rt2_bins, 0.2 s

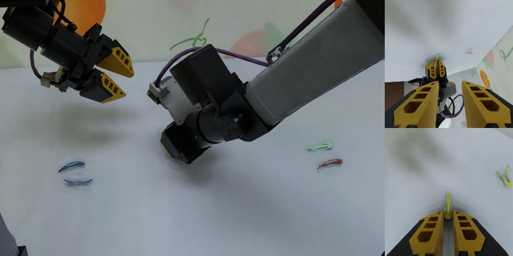R 306 33 15, 46 42 -79, 67 -74 -1, 12. L 365 118 102, -5 -72 -69, 92 -29 24, 35. Camera -113 36 530, 65 -5 -76, -7 -100 0

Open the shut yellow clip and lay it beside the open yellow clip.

0 144 110 137 125 133 161 255 130 109 126 128 128 127 157
